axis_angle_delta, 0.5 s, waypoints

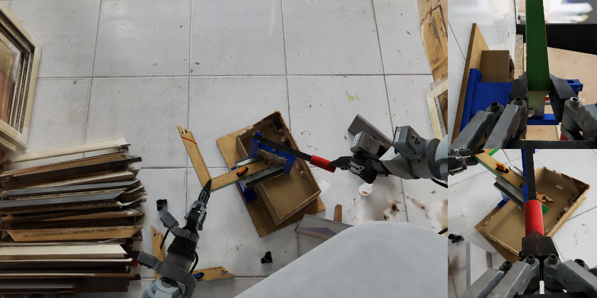R 278 -358 233, 50 40 -77, 62 -79 -1, 0. L 406 -103 118, 64 -77 0, 0 0 100, 20. Camera 105 27 1190, 32 -18 -93, -50 -87 0

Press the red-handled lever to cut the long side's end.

right position: 3.1 1.6 10.4; rotation: 0.33 -0.94 0.11 1.4
left position: 0.0 0.0 0.0; gripper: 0.0
